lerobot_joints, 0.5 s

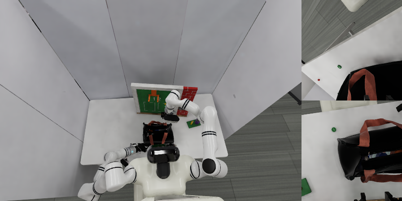R joints 84 86 -131 -58 -92 -89 61, 398 -72 235, 4 6 -100, 15 99 6, 39. L joints 18 -96 116 112 104 50 33, 220 83 128, 31 -71 -63, 64 65 -41, 33. Camera -85 50 1371, 49 -1 -87, -6 -100 -2
{"right_j1.pos": 84.5, "right_j2.pos": 86.3, "right_j3.pos": -131.5, "right_j4.pos": -57.8, "right_j5.pos": -91.9, "right_j6.pos": -88.5, "right_j7.pos": 61.5, "right_grip.pos": 66, "left_j1.pos": 17.6, "left_j2.pos": -95.5, "left_j3.pos": 116.0, "left_j4.pos": 111.6, "left_j5.pos": 103.6, "left_j6.pos": 49.5, "left_j7.pos": 32.8, "left_grip.pos": 55}

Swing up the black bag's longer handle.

{"right_j1.pos": 81.9, "right_j2.pos": 88.2, "right_j3.pos": -132.7, "right_j4.pos": -57.6, "right_j5.pos": -93.6, "right_j6.pos": -85.5, "right_j7.pos": 60.7, "right_grip.pos": 68, "left_j1.pos": 16.6, "left_j2.pos": -98.3, "left_j3.pos": 117.9, "left_j4.pos": 109.6, "left_j5.pos": 106.6, "left_j6.pos": 48.4, "left_j7.pos": 32.2, "left_grip.pos": 56}
